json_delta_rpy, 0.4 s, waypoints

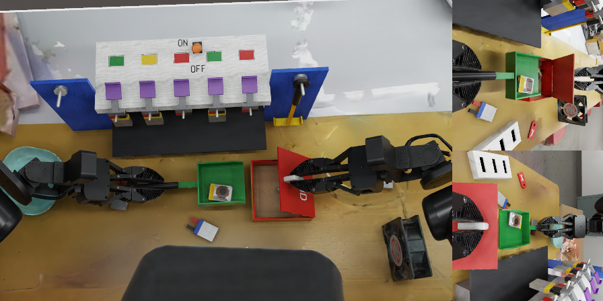R 306 -146 140, 2 88 -48, 100 -2 0, 10. L 313 133 95, 0 -85 -53, -100 0 0, 14. Camera 96 1 1104, 27 -1 -96, -4 -100 0

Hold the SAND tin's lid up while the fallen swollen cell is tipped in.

{"right": {"position": {"x": 2.2, "y": -8.3, "z": 4.1}, "rotation": {"roll": 4.1, "pitch": -0.2, "yaw": -0.1}, "grip": 0.00}, "left": {"position": {"x": 2.6, "y": -6.3, "z": -0.7}, "rotation": {"roll": 0.5, "pitch": -0.6, "yaw": -1.0}, "grip": 0.00}}
